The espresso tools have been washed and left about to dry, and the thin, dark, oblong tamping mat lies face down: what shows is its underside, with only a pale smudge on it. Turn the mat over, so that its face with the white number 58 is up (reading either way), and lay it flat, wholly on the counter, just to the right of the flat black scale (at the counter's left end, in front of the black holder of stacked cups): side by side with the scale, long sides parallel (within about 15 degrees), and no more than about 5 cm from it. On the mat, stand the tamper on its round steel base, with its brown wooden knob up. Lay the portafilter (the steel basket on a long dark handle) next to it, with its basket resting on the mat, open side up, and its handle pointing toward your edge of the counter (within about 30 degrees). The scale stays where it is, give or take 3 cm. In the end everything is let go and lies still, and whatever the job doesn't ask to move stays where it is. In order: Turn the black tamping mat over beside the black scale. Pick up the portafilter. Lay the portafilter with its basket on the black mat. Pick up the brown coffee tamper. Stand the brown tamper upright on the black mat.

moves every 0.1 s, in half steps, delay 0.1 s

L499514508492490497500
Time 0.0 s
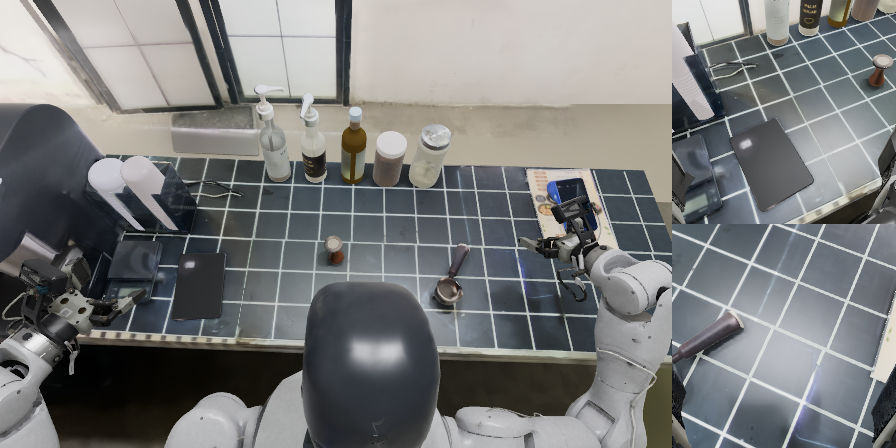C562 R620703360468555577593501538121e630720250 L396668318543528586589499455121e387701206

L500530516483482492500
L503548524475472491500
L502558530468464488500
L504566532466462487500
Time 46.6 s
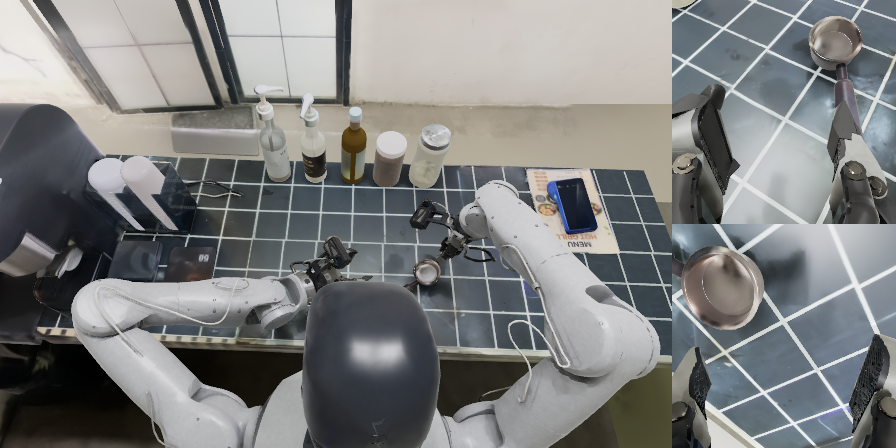C562 R570729363478597513559503581092e591637279 L518727342584531545548498412059e397672303

R539474531512524516500 L590520481496496501500
R521486517507512509500e527510488 L584528482e577540558
R509494509502506502500e518508496 L576536483498500500500e573548548
L567542485
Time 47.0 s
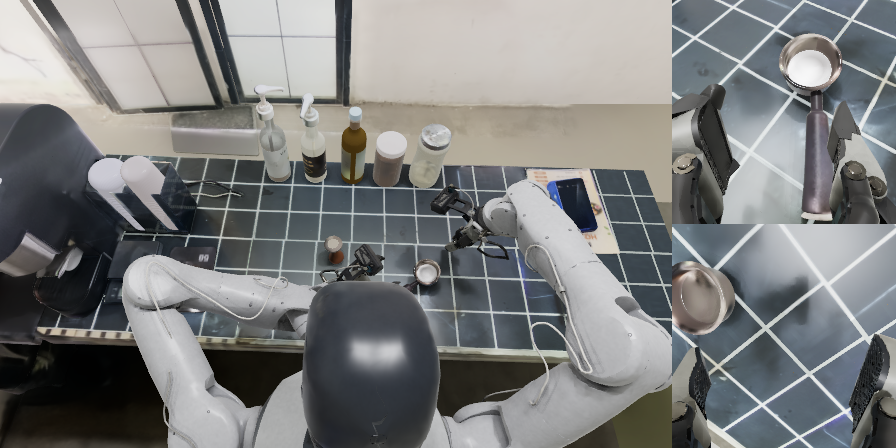C562 R575726367474594520567503574092e597639276 L532732340582532547550497413059e411676313

L563544485
L549540489
L537532491
L520516495
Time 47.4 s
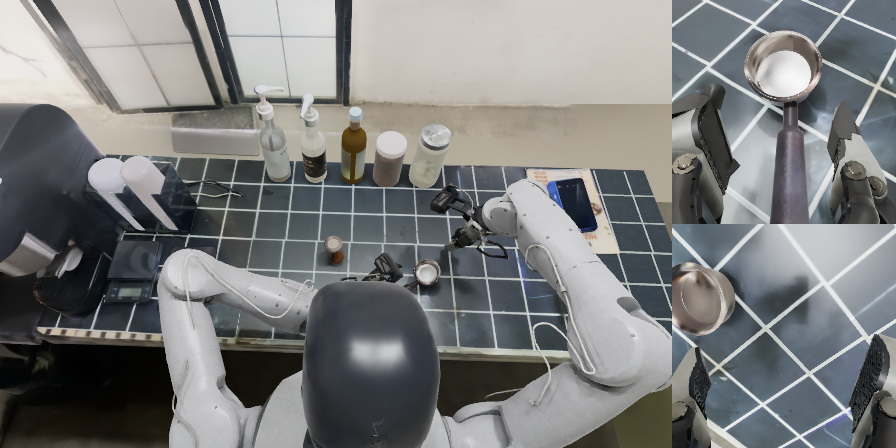C562 R575726367474594520567503574092e597639276 L543739338582532546550497413059e422684319

L508506497
hold
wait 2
L502512500498498498500
L502526500
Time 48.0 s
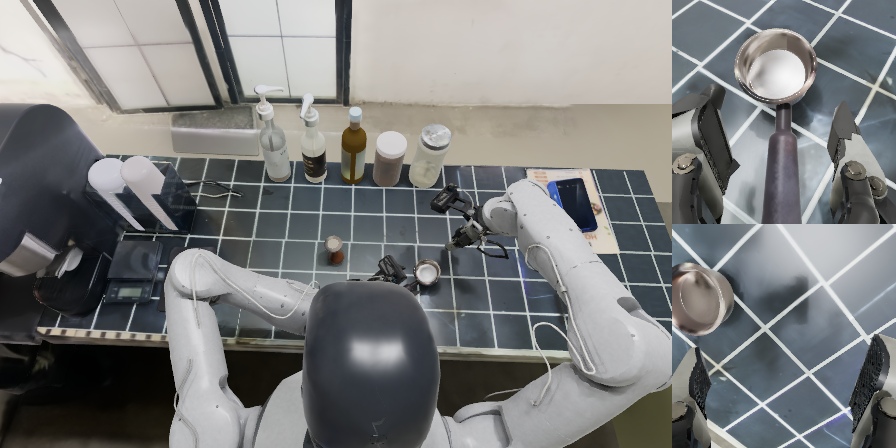C562 R575726367474594520567503574092e597639276 L545741337582532547550497414059e424686320

L500542500496500499495
L498550500498500498495
L498550498498500500493
L499548496
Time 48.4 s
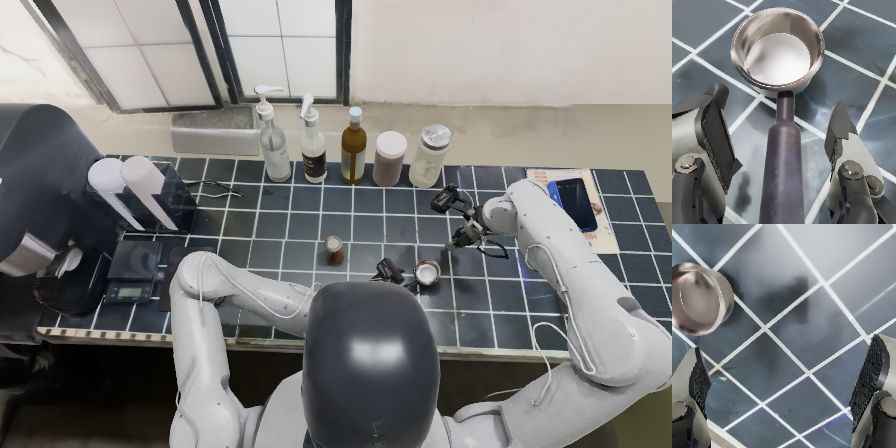C562 R575726367474594520567503574092e597639276 L545748338583531547551494414055e426691321

L500536498
L498530498
L500516498
L500508498
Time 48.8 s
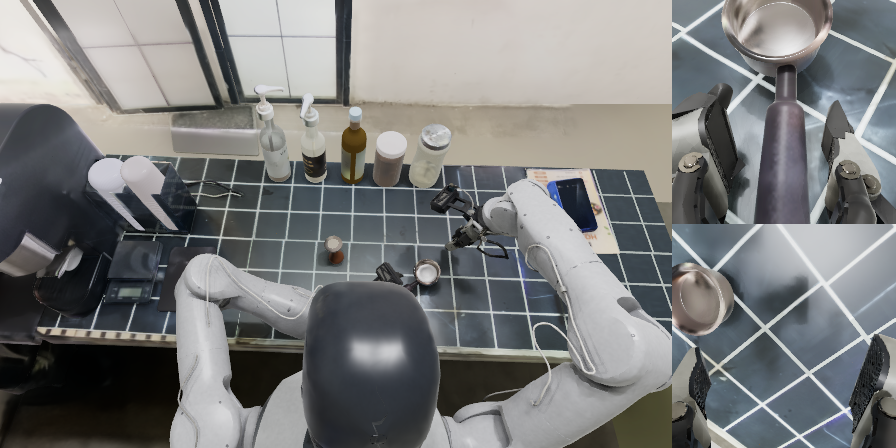C562 R575726367474594520567503574092e597639276 L545754337583532546551494414052e427694321

hold
hold
hold
L500502498500500500460
L500502498500500500460
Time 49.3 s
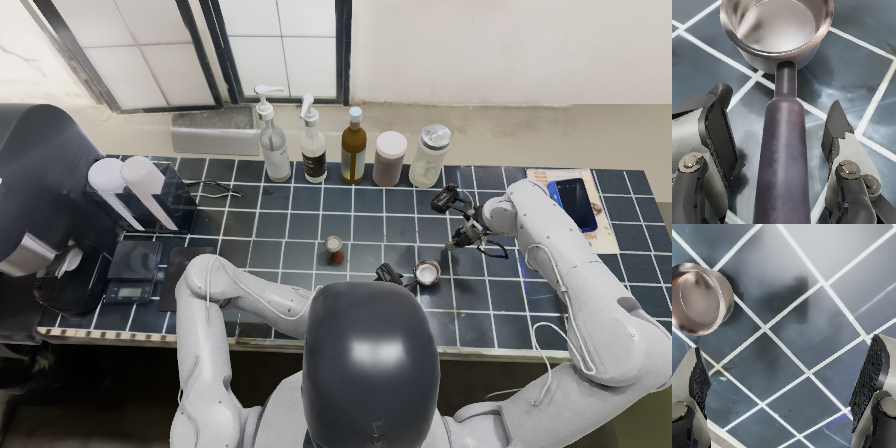C562 R575726367474594520567503574092e597639276 L545755337583532546551494414046e427695321

L500500500500500500460
L498500500500500500470
L498500500500500500470
L498500500500500500470
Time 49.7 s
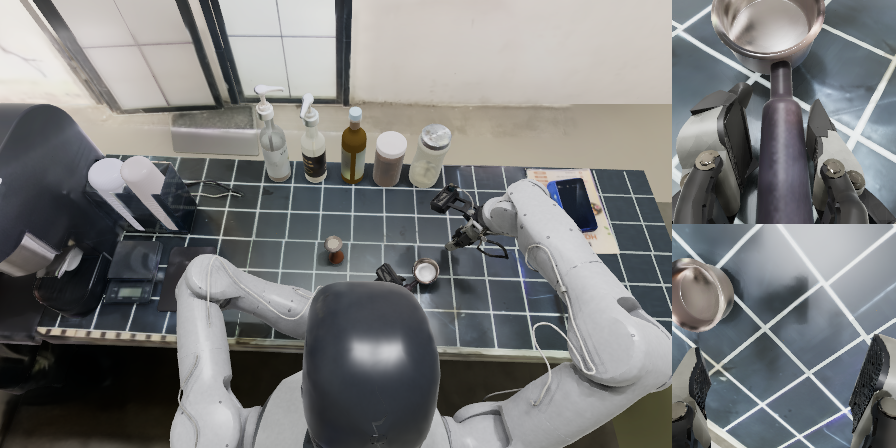C562 R575726367474594520567503574092e597639276 L545755337583532546550494414031e427695321

L498488498
L496474499
L488456498
L479442497
L453448496504502497490
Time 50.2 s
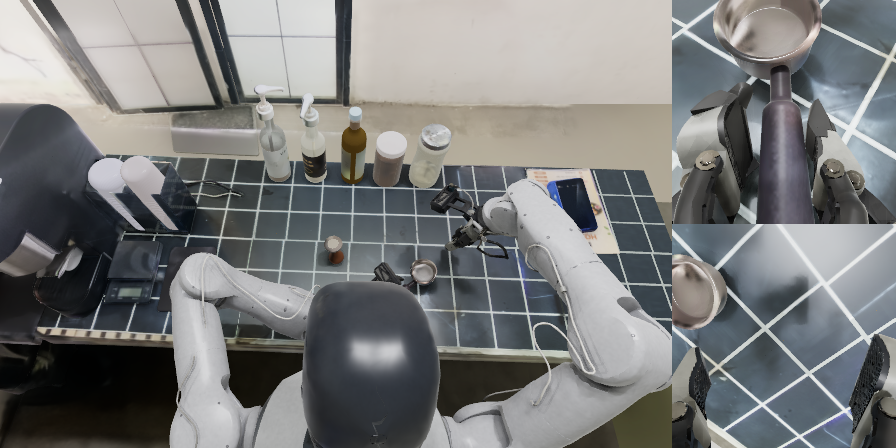C562 R575726367474594520567503574092e597639276 L542750336582534546551494414029e422690319

L431456495506506497472
L404472495506506499472
L388480493506506501472
L380484494506506501490
